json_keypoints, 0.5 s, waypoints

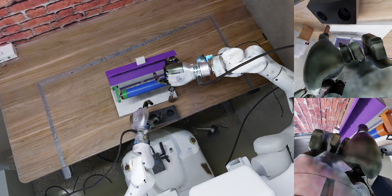R 481 -73 336, 53 24 -81, 5 -97 -25, 60, tips 37 -127 243, 38 -199 244, 32 -140 150, 53 -143 142, 67 -149 120. L 387 -2 123, 22 -73 -65, 96 29 0, 49, tips -11 137 241, -10 198 239, 4 149 142, 22 153 132, 41 163 118. Camera 101 162 1357, 28 -12 -95, -39 -92 0
{"right": {"points": [417.2, -101.3, 434.0, 478.7, -34.0, 346.4, 483.0, -111.0, 326.5], "thumb": [37.2, -126.9, 243.5], "index": [38.4, -199.2, 244.4], "middle": [31.6, -140.0, 149.9], "ring": [53.2, -143.4, 142.4], "little": [67.0, -148.9, 119.6]}, "left": {"points": [359.9, 84.8, 201.3, 419.5, 7.6, 123.3, 353.6, -12.6, 123.4], "thumb": [-11.2, 137.2, 240.7], "index": [-9.9, 197.8, 238.6], "middle": [4.1, 149.3, 142.3], "ring": [22.0, 153.2, 132.1], "little": [40.7, 162.5, 118.3]}}

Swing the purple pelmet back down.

{"right": {"points": [451.6, -46.5, 484.0, 508.8, 5.6, 383.5, 510.1, -75.9, 375.3], "thumb": [37.2, -127.2, 243.5], "middle": [31.6, -140.1, 149.8]}, "left": {"points": [335.6, 142.9, 203.0, 397.4, 67.0, 124.7, 328.2, 45.5, 124.5], "thumb": [-11.2, 137.3, 240.7], "index": [-9.8, 197.7, 238.6], "middle": [4.1, 149.4, 142.3], "ring": [22.1, 153.1, 132.1]}}
